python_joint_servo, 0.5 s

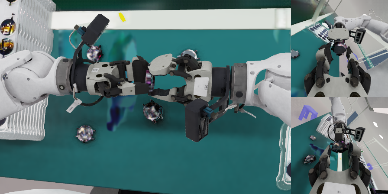R joints -16 -28 -15 -99 -81 -4 -53, 327 -67 251, -1 100 0, 72 1 70, 56. L joints 39 -48 -12 -96 -6 -38 -11, 326 -53 250, 0 -100 0, -70 0 72, 42. Camera 199 -178 859, 15 20 -97, 8 -98 -19
right.servo_j([-0.276, -0.484, -0.260, -1.724, -1.412, -0.068, -0.926])
right.gripper.move(0.056)
left.servo_j([0.688, -0.840, -0.217, -1.670, -0.097, -0.660, -0.196])
left.gripper.move(0.042)

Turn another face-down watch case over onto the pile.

right.servo_j([-0.278, -0.487, -0.260, -1.721, -1.410, -0.065, -0.927])
right.gripper.move(0.016)
left.gripper.move(0.000)
